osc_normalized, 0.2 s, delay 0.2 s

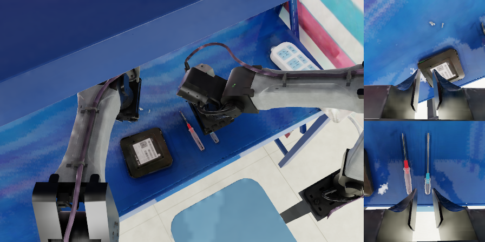R 289 -83 55, 39 1 -92, 0 -100 -1, 28. L 388 97 98, 28 -19 -94, -56 -83 0, 23. Camera 14 144 841, 37 -20 -91, -47 -88 0

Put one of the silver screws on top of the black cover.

[0.010, -0.088, 0.083, 0.004, -0.018, 0.068, 0.23, 0.064, -0.115, -0.021, 0.001, 0.003, -0.028, 0.45]
